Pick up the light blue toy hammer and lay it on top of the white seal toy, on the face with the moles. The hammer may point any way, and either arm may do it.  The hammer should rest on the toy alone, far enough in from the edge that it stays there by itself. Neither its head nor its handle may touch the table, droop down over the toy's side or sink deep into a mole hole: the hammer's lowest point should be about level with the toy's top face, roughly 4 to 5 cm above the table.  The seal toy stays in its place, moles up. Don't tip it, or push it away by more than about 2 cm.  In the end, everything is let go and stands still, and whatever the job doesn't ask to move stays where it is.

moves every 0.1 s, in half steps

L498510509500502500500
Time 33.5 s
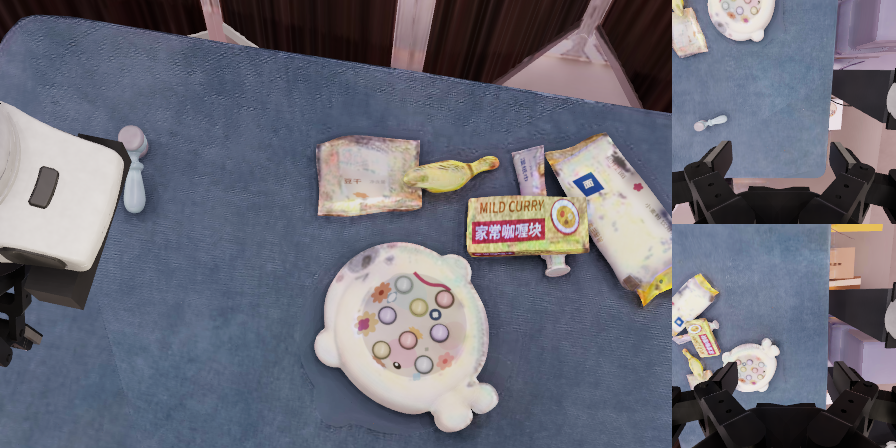C569 R573644270498600501476501403085e547561154 L450644298497600502479501402085e425560182

L495520517500504500500
L490550545500514500500
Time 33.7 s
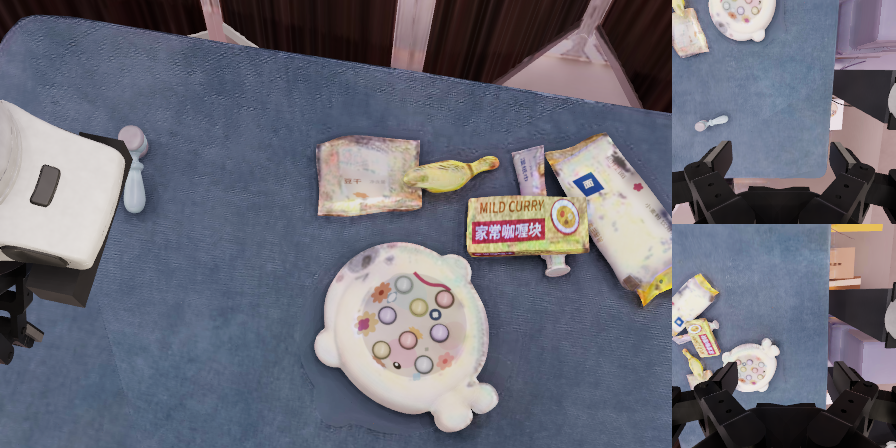C569 R573644270498600501476501403085e547561154 L450645300498600502478502402085e425559183

L485580568498522500500
L475614592498534500500
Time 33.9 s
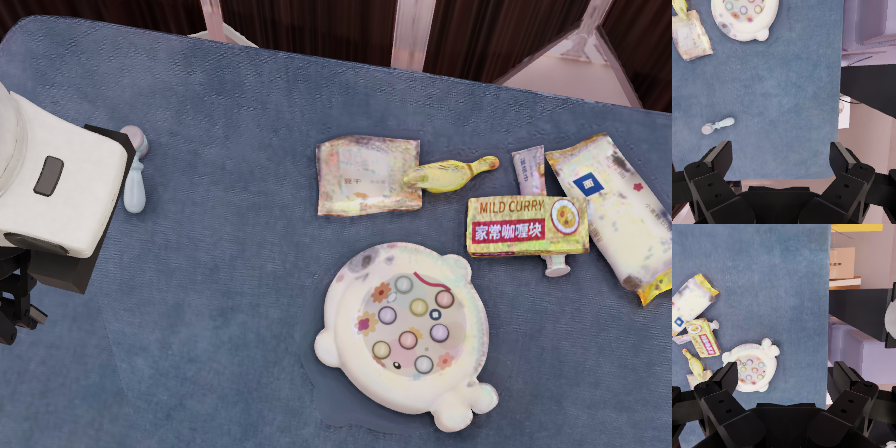C569 R573644270498600501476501403085e547561154 L449649305498600504473503404085e426557189

L470638608496544501500
L470652616494552501500
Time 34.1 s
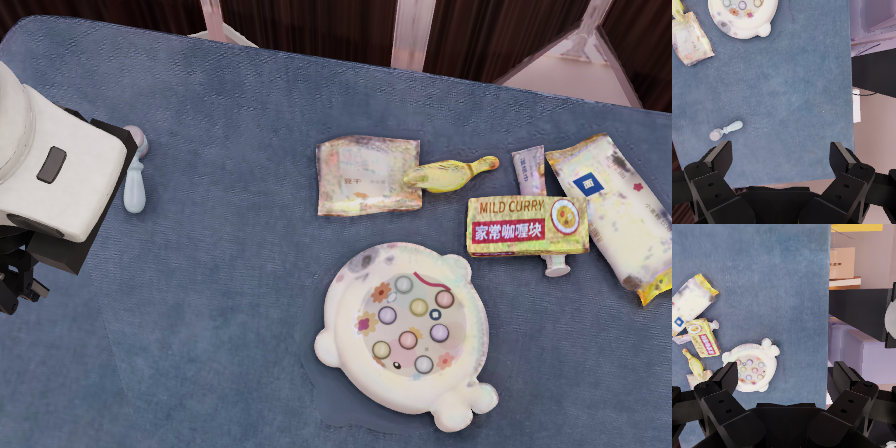C569 R573644270498600501476501403085e547561154 L447659312499600504463504407085e427554199

L473654621493558503500
L474652629494564503500
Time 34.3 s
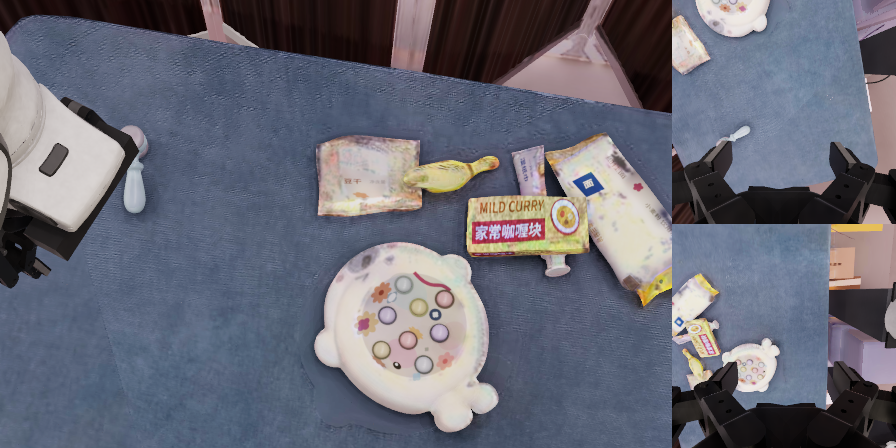C569 R573644270498600501476501403085e547561154 L445667317500600504453503412085e428552209

L477648635495568505500
L478648637496572503500
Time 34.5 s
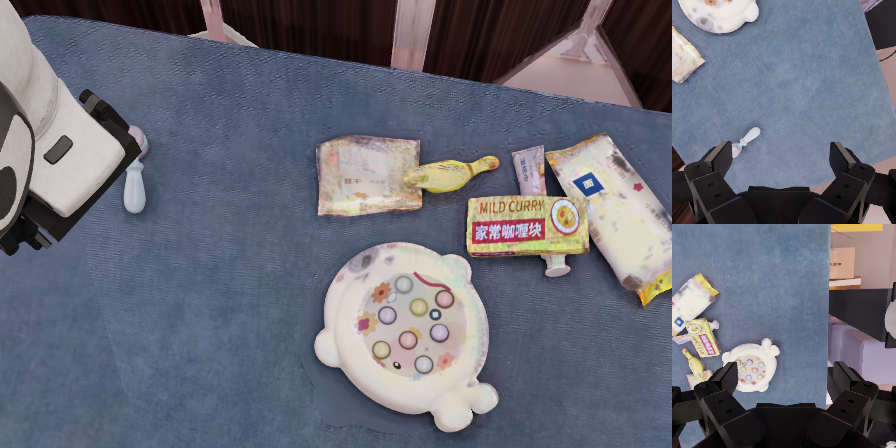C569 R573644270498600501476501403085e547561154 L442679328499600503435502424085e432553228

L480650636496572501500
L480652636496572501500
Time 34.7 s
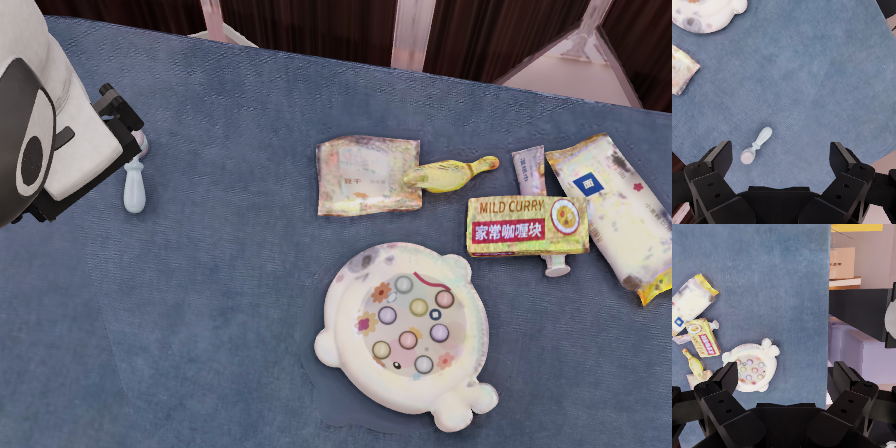C569 R573644270498600501476501403085e547561154 L440689337499600503422501437085e435556242

L476654637496570501500
L474654640496568501500
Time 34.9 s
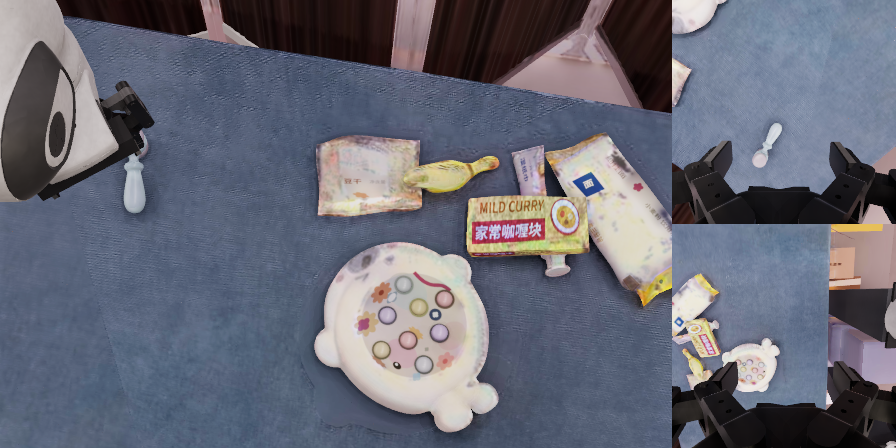C569 R573644270498600501476501403085e547561154 L439697344499600502414500448085e437560252

L474654640498566500500
L477656641498560498500
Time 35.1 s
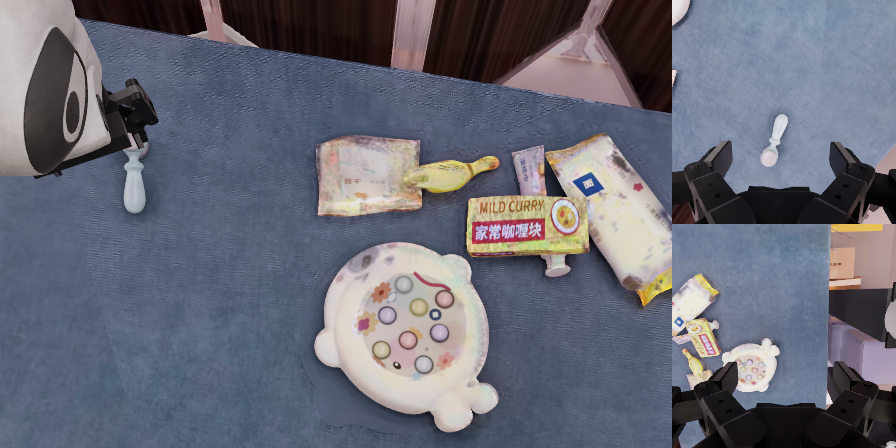C569 R573644270498600501476501403085e547561154 L436710355498600501405499467085e438570267

L479656641497556496500
L480654638497550496500
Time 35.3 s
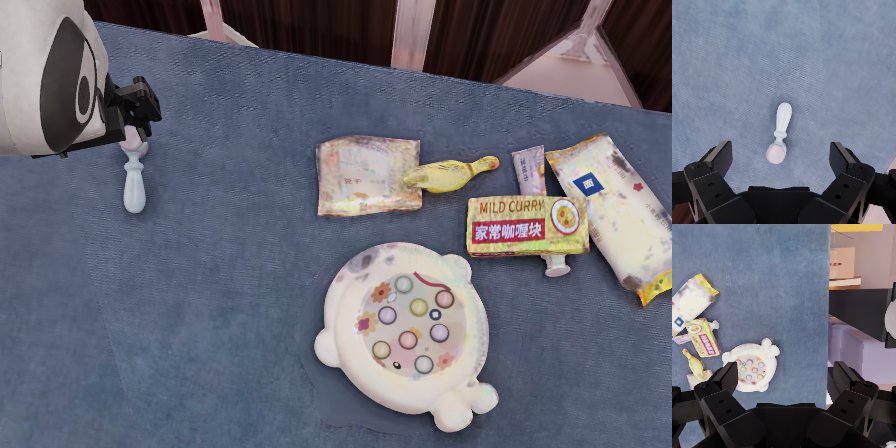C569 R573644270498600501476501403085e547561154 L434717362499600501403499478085e437577275

L480652636500544498500
L481636622500530498500
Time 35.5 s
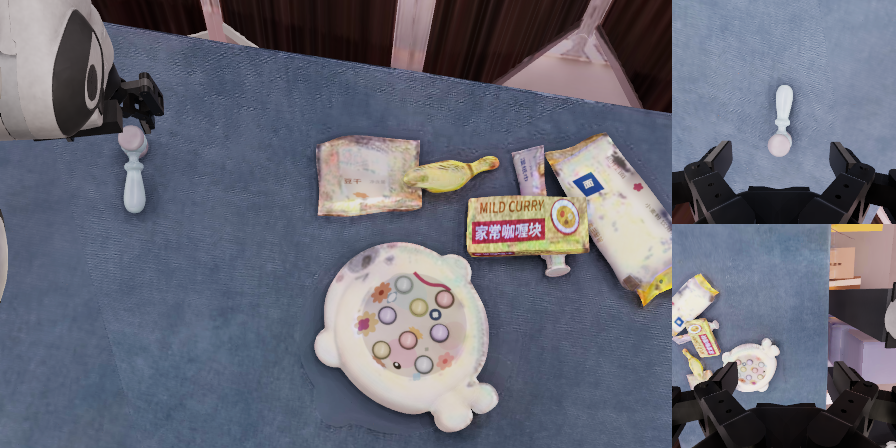C569 R573644270498600501476501403085e547561154 L432730373499600501400499491085e435590285

L484620607498518498500
L489590580498510498500
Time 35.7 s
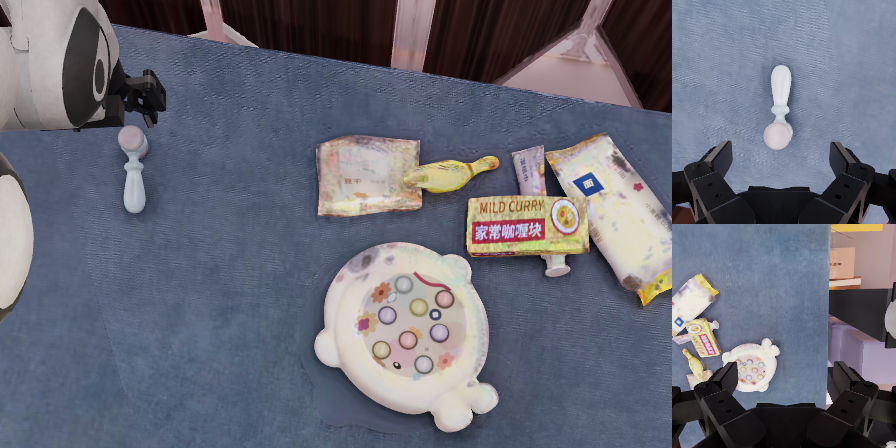C569 R573644270498600501476501403085e547561154 L431738379499600502400499494085e434599290

L493564560498506498500
L497538539
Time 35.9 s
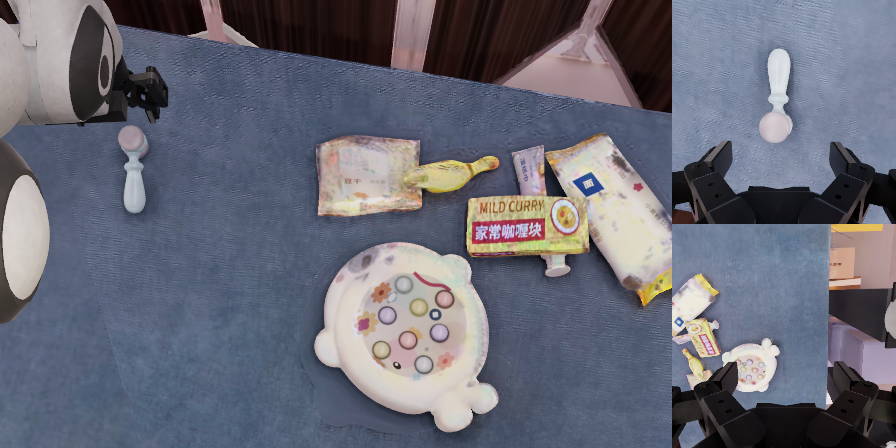C569 R573644270498600501476501403085e547561154 L430743383499600502400499495085e434605293

L498520523
L500510512
